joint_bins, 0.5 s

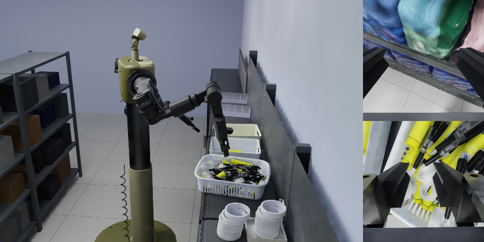R joints 26 -9 2 -80 94 105 -10, 343 -717 139, 26 14 -95, -8 -98 -17, 29. L joints -81 -90 104 -99 18 45 -21, 596 413 -206, 73 1 -69, 1 -100 0, 78. Torso joints 433. Base. Camera -285 -2133 849, 27 90 -34, 96 -28 0

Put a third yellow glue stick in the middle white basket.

126 115 137 215 120 138 22 100 128 128 128 128 128 128 128 255 128 128 128 127
